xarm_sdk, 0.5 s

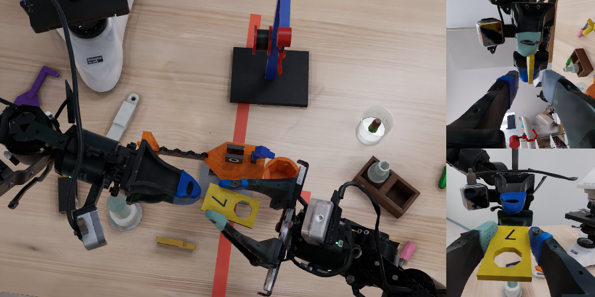R 209 5 253, 19 95 26, 98 -20 -1, 33. L 214 36 255, -19 -97 -14, 3 13 -99, 23. Camera 56 -18 910, 31 4 -95, 12 -99 0
right.set_servo_cartesian([209.4, 4.9, 252.8, -1.3, -74.9, -100.2])
right.set_gripper_position(304)
left.set_servo_cartesian([214.4, 36.5, 255.2, -97.8, 0.1, 169.0])
left.set_gripper_position(209)

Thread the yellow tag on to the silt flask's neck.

right.set_servo_cartesian([209.3, 4.9, 252.7, -1.3, -74.9, -100.2])
right.set_gripper_position(0)
left.set_servo_cartesian([210.5, 18.3, 253.5, -97.8, -0.4, 168.8])
left.set_gripper_position(217)
